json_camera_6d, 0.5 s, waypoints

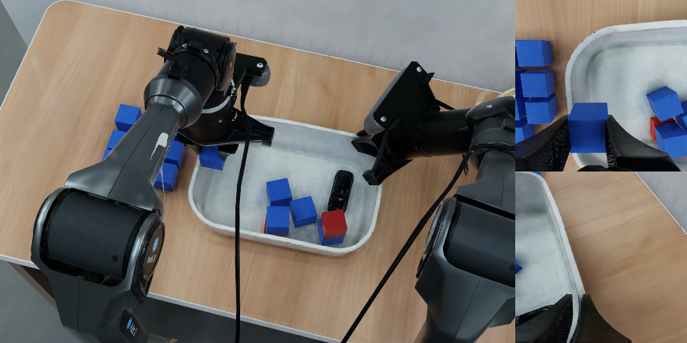R 151 -44 1007, -60 2 80, 57 -69 45, 10. L -60 -33 960, 0 41 91, 97 21 -9, 29. Camera 959, 0 -43 -90
{"right": {"position": [0.151, -0.044, 1.007], "rotation": [-0.564, -0.721, -0.404, 0.566, -0.693, 0.446], "gripper": 0.010}, "left": {"position": [-0.060, -0.033, 0.960], "rotation": [0.227, -0.888, 0.399, 0.974, 0.208, -0.093], "gripper": 0.029}}

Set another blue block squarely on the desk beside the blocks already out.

{"right": {"position": [0.151, -0.044, 1.007], "rotation": [-0.564, -0.720, -0.404, 0.566, -0.693, 0.446], "gripper": 0.005}, "left": {"position": [-0.203, -0.016, 0.963], "rotation": [0.233, -0.870, 0.435, 0.972, 0.214, -0.094], "gripper": 0.000}}
